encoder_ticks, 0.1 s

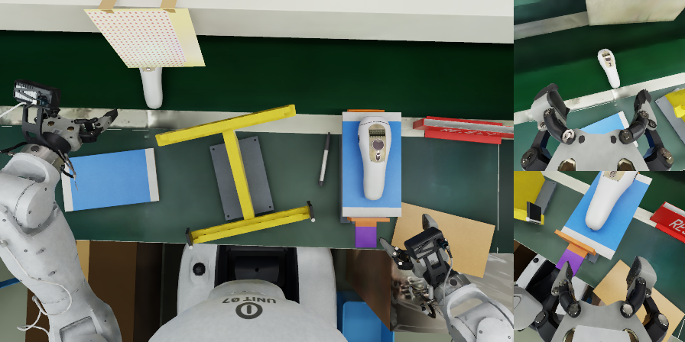R joints 23 69 -50 -133 -59 -37 14, 193 -333 129, 69 37 -62, 47 -88 0, 103. L joints 88 -76 -113 -118 58 -25 -64, 459 350 214, 80 -21 -56, -25 -97 1, 120. Camera 298 -12 962, 3 1 -100, 0 -100 -1
2308,2837,1484,532,1373,1627,2205,103,3046,1186,766,710,2702,1764,1325,120

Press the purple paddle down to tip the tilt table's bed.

2307,2839,1444,536,1319,1634,2195,104,3046,1186,766,710,2702,1764,1325,120
